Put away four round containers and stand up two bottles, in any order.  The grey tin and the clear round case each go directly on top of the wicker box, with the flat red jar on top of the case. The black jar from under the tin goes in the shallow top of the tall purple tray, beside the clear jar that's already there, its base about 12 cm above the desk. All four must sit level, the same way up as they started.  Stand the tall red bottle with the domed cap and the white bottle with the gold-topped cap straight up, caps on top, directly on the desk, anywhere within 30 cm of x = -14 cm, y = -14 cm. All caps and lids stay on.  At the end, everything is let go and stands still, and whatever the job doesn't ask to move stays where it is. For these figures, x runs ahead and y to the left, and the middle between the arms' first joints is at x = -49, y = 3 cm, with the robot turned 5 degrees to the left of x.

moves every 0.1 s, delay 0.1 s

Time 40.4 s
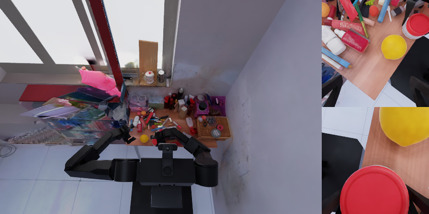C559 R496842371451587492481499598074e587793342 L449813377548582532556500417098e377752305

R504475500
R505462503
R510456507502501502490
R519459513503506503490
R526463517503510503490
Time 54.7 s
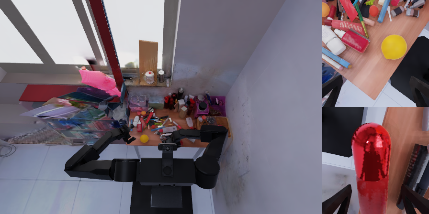C559 R535839367499600500476500597070e605756362 L449813377548582532556500417098e377752305

R501508497
R501506496
R500504496
R500504496
R500504496
R500503496500500500460
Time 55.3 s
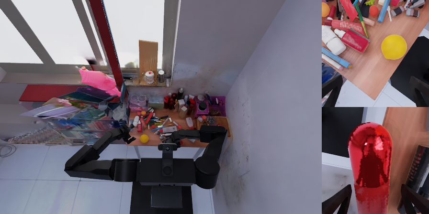C559 R535841367500600500476500597070e605757362 L449813377548582532556500417098e377752305

R500502496500500500460
R500501497499500500463
R500500499500500500477
R500500499500500500477
R500500499500500500477
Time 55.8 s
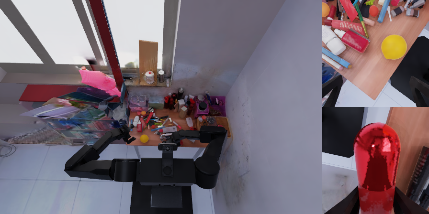C559 R535842366500600500475500597042e605758362 L449813377548582532556500417098e377752305

R500495499
R500490499
R496475501
R492462504500500502490
R488457512503502507490
R486458516504504510490
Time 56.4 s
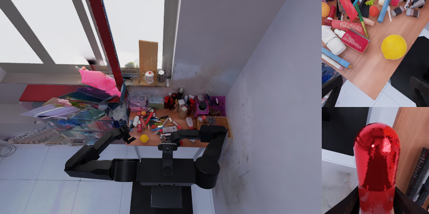C559 R534834364500600498475502597041e606756362 L449813377548582532556500417098e377752305

R487472509503506513490
R485481506504508516490
R488487506505509517490
R489491501503509517490
R490491502503509517490
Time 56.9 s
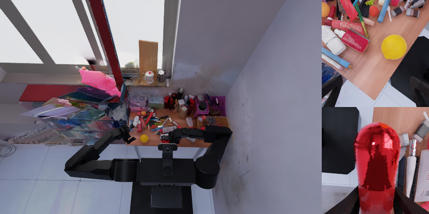C559 R526825368476597506489491599041e612755358 L449813377548582532556500417098e377752305

R488490504505508518490
R489490505504509517490
R489490503503509517490
R489489504505509517490
R490489504505509517490
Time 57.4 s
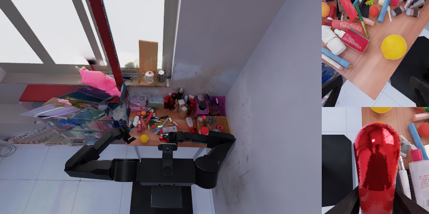C559 R519823369449584517508485599041e618761350 L449813377548582532556500417098e377752305

R490490503504509517490
R490490504504509517490
R490489505504509517490
R490490505504509517490
R490490505504509517490
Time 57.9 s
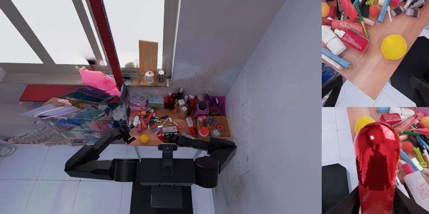C559 R513820369430564532528484595041e620770341 L449813377548582532556500417098e377752305

R490491505503509516490
R490491507504509516490e496523479
R487490507505509517490e492525479
R488493507503510517490
R489494507504509516490
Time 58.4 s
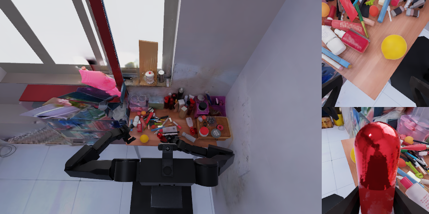C559 R507816370420538546546490588041e618780331 L449813377548582532556500417098e377752305

R489492510504510516490
R489493509504510517490
R487494509504509516490
R486498510503508514490
R486503513502506509490
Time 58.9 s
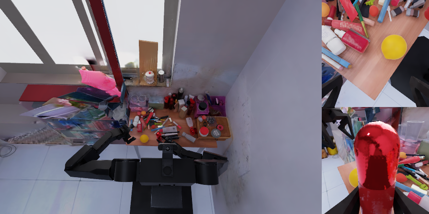C559 R500813371420510560560501580041e611791324 L449813377548582532556500417098e377752305

R489508514500504504490
R494507514501503503490
R496505513501503502490e489507497
R497504510500503501490e492506497
R498503507
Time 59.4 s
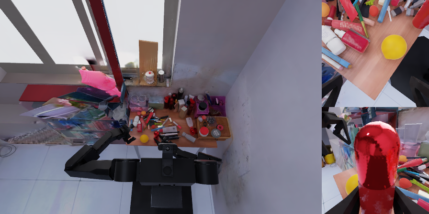C559 R495817374423504563563505577041e604796323 L449813377548582532556500417098e377752305

R498503507
R498504507
R498504507
R498502506
R499500505
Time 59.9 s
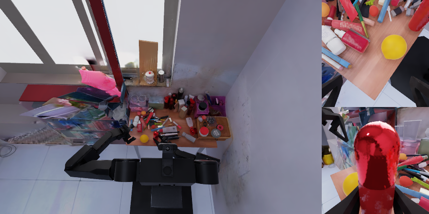C559 R494820376424504564564505576041e601798323 L449813377548582532556500417098e377752305

R499497505
R500496504
R500496504
R500496504
R499496504
R499497503
R500498503
R501498503
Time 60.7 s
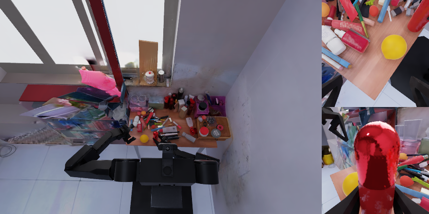C559 R493820376423504564564505576041e601798323 L449813377548582532556500417098e377752305

R501499503
R501498503
R501499502
R501499502
hold
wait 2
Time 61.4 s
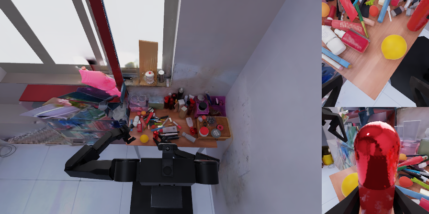C559 R494820376424503565565505576041e601798323 L449813377548582532556500417098e377752305

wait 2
R500501500
R500502500
R500505500
R499507500
R499509500
R498510499
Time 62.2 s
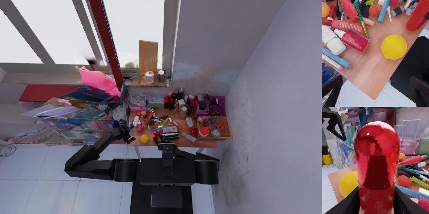C559 R494822377424503565565504576041e601798323 L449813377548582532556500417098e377752305

R498510498
R498510497
R497508496
R497506496
R497504495
